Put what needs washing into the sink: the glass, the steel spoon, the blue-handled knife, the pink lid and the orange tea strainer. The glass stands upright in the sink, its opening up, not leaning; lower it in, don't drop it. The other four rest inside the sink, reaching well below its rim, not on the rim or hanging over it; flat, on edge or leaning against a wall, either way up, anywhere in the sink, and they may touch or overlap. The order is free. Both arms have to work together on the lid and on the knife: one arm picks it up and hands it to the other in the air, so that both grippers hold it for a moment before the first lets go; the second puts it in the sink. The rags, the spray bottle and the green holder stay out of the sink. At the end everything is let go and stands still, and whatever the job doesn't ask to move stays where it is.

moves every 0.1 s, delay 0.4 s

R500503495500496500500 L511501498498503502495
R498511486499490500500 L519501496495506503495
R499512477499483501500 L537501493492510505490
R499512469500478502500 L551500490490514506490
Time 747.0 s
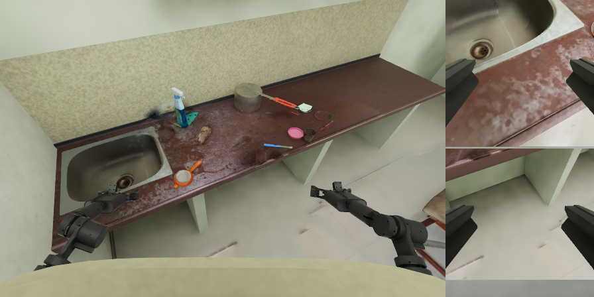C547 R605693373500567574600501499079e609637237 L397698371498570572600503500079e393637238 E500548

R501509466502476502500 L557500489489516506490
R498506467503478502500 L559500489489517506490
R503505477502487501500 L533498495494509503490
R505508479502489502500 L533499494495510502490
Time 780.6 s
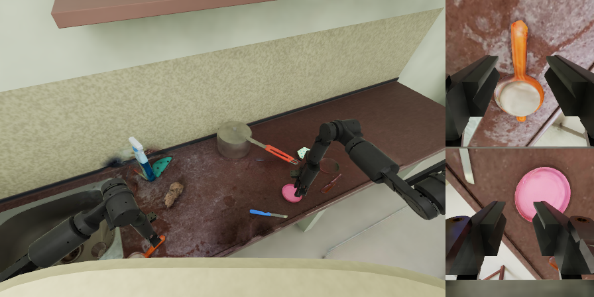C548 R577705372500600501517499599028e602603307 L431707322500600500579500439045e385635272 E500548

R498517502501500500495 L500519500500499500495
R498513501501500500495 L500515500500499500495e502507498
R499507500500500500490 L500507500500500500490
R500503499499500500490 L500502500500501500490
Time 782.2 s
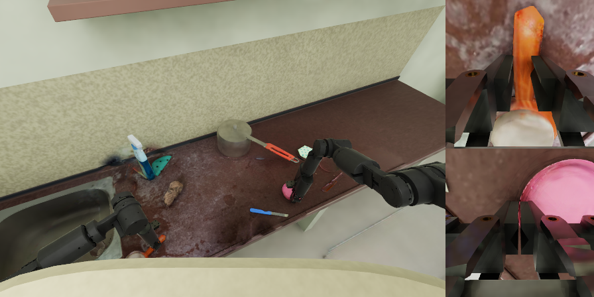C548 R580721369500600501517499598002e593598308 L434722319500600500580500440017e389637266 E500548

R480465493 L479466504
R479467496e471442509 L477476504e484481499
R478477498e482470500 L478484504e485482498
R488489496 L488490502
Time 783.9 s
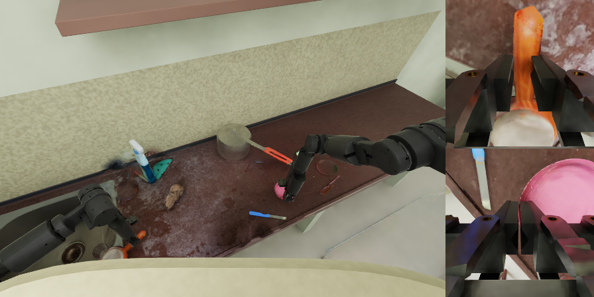C548 R568707362499600500516500599002e578572311 L410711319500600500579500439017e371627262 E500548

L437503499
L437501499500501500500
L439506499
L440513499500500500500
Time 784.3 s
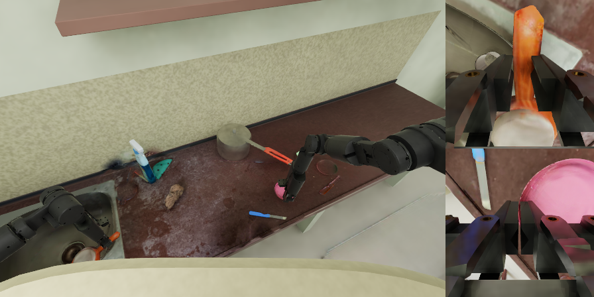C548 R568707362499600500516500599002e579572311 L383714319500600500577500437017e356621255 E500548

L447526500500501500500
L455538500
L470548501500501500500
L481555501501501500495
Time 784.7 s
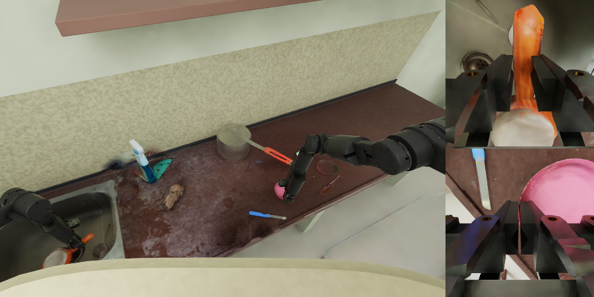C548 R568707362499600500516500599002e578572311 L356717319501600500576499435017e346613253 E500548

L493556502501501500495
L500555503500501500495
L504544505
L503536505
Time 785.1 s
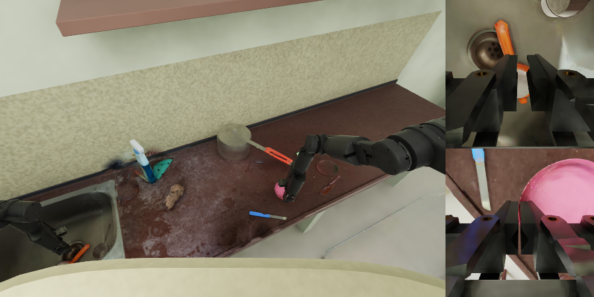C548 R568707362499600500516500599002e578572311 L338736318500600499574500433008e349614259 E500548

L502526503501499500540e508521512
L501519503500499499540
L499511500500500500533
L500504500500500500513
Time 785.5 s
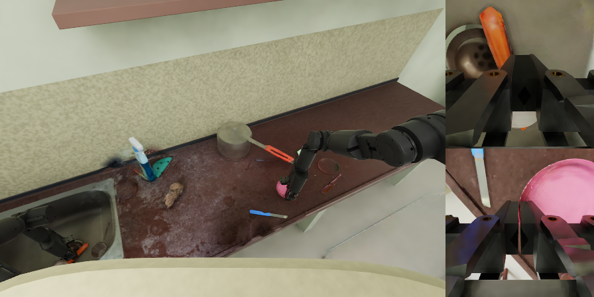C548 R567708367500600500517500598002e576572317 L335759322500600499573500432000e361621280 E500548

Le502498503
Le503497505
hold
hold
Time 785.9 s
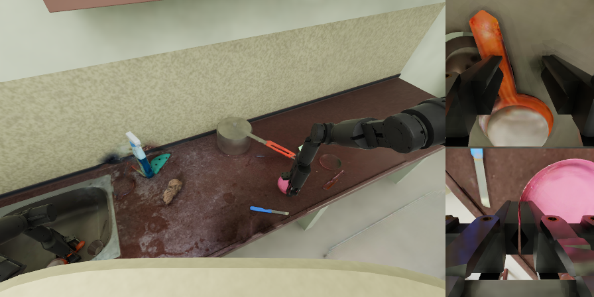C548 R570696366500600500517500599002e579559317 L340753320501600500574499433039e367615280 E500548

hold
hold
R491499495500499502500 L500491500
R491499495 L499488500
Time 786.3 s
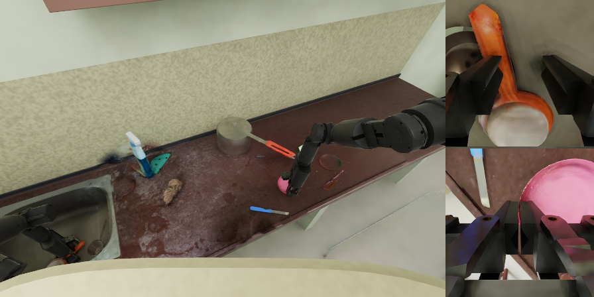C548 R570696367500600500517500599002e579559317 L339753319500600499574499433039e366615279 E500548

R488500493500499502500 L496484495
R469500482500497507500 L508471498498498498500
R454499474499496511500 L515463496495496496500
R449498472499496511500 L528460496491494493500
R447498470500496512500 L540458499488492489500
R446498470500496512500e512494504 L546456502488492488505
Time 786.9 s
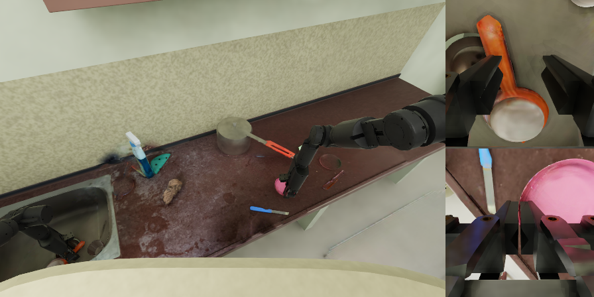C548 R565696363496600500513500599002e578557317 L341746320502600499575498434039e360617269 E500548

R445497470499496512500 L549455503488491489505
R447498469500496512500 L550457502487491490506
R446499468500496512500 L550458502487492490500
R446498469500496513500 L552459502487492491500
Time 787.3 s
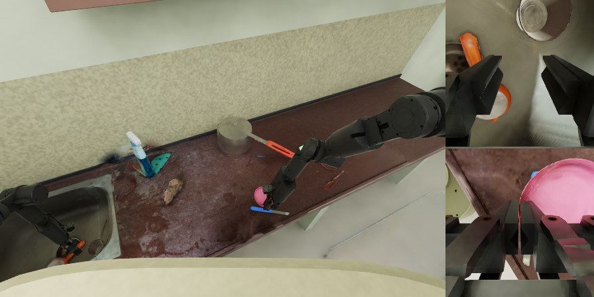C548 R541696349478598498505503600002e578552317 L354728319514598486580480443039e356613270 E500548

R447498469500497513500 L553460502487492492500
R447498469500497512500 L554461503488492492500
R447499468501496512500 L555463502488492493500
R447499468501496512500 L557466501488493494500e526499519
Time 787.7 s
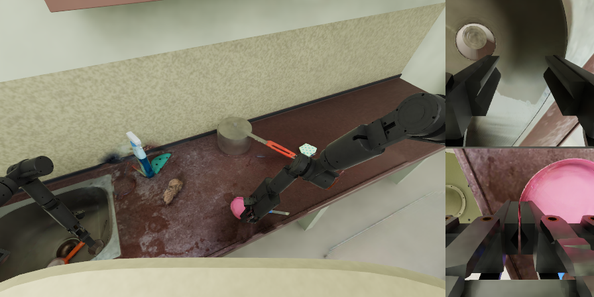C548 R518694336461592496497503600002e583555319 L376710320532590470582458461043e360609281 E500548

R447499468500497512500 L557467501488494495500e529499518
R447499467501497513500 L559469502488494496500
R447499467501497513500 L560471502488494496500
R450500469501497511500 L558477501490494498500
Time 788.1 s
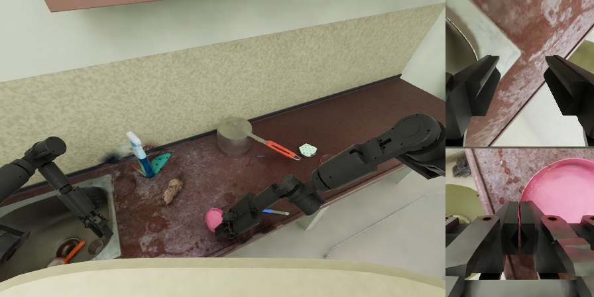C548 R494693323444583494490501600002e588568319 L400694320546579459580443481043e368607290 E500548

R453500471501497511500 L557482501491494499500
R464499478500498508500 L542489501495497500500
R477500485500499505500 L528496501497498501500
R489500494 L513499500
